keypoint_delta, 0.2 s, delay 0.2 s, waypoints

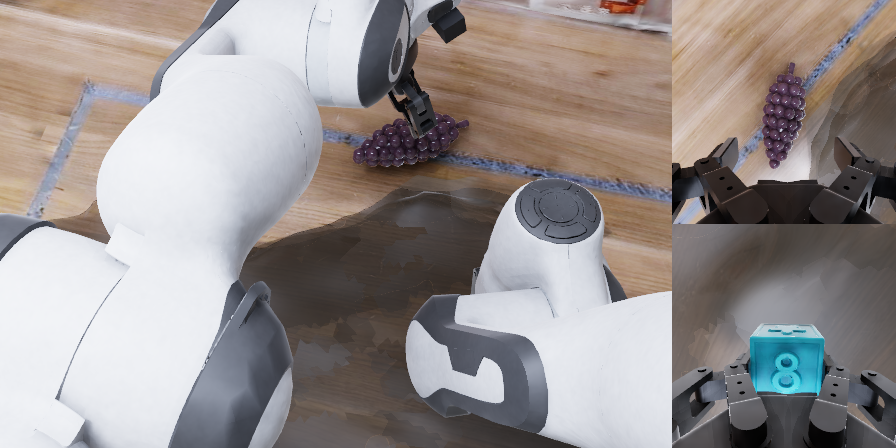R 178 999 365, -1 100 0, 29 0 -96, 51. L 73 909 637, 21 97 10, 50 -2 -86, 85. Camera 1045, 0 89 46, 100 0 0

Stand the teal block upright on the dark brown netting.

R501504501509499460486499537 L501501500496503500493498508
